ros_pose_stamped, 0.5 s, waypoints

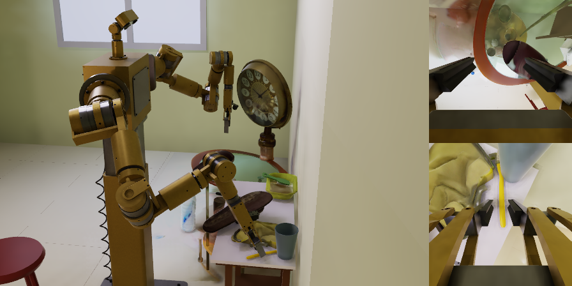R 521 -417 27, 39 18 -90, 40 -92 -1, 31. L 341 483 142, -2 0 -100, -1 -100 0, 91. Camera 513 -1774 899, -10 93 -34, 99 10 0
right_pose: {position: {x: 0.5212, y: -0.4173, z: 0.0270}, orientation: {x: -0.955, y: -0.197, z: -0.216, w: 0.048}}
right_gripper: {position: 0.0307}
left_pose: {position: {x: 0.3407, y: 0.4830, z: 0.1418}, orientation: {x: -1.000, y: 0.003, z: 0.010, w: 0.002}}
left_gripper: {position: 0.0910}

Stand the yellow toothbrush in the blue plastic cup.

right_pose: {position: {x: 0.5209, y: -0.4150, z: 0.0185}, orientation: {x: -0.955, y: -0.198, z: -0.215, w: 0.049}}
right_gripper: {position: 0.0314}
left_pose: {position: {x: 0.3383, y: 0.4839, z: 0.1409}, orientation: {x: -1.000, y: 0.004, z: 0.011, w: 0.002}}
